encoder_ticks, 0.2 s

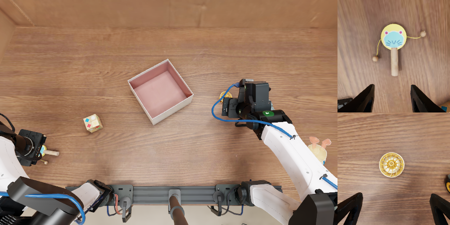R joints 5 77 43 -25 3 5, 327 -231 95, 52 -1 -86, -1 -100 0, 82. L joints 52 82 57 -57 -5 -26, 150 470 105, 2 15 -99, 98 -19 -1, 42. Camera 63 35 791, 31 -2 -95, 0 -100 2
2108,2929,2540,1762,2079,2110,82,2645,2979,2701,1394,1995,1756,42

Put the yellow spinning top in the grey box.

2109,2928,2543,1765,2079,2110,82,2645,2979,2700,1395,1993,1753,42
